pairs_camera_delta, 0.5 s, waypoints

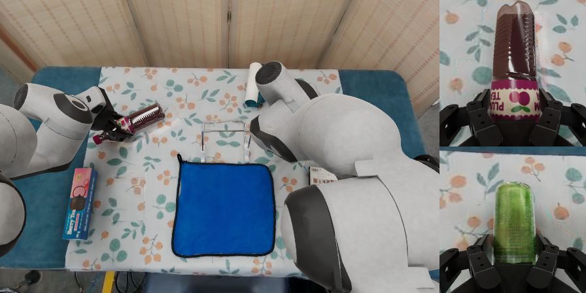R 273 -68 923, 48 33 81, 4 92 -40, 63. L -317 -67 925, 43 14 89, 50 79 -37, 64. Camera 853, -1 -39 -92

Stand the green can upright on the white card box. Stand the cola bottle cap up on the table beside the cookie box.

R: position x=+0 y=-8 z=-24 rotation rx=+0.2 ry=-1.6 rz=+1.0 grip=-49 | L: position x=-1 y=-10 z=-24 rotation rx=+0.1 ry=-2.3 rz=+1.4 grip=-46
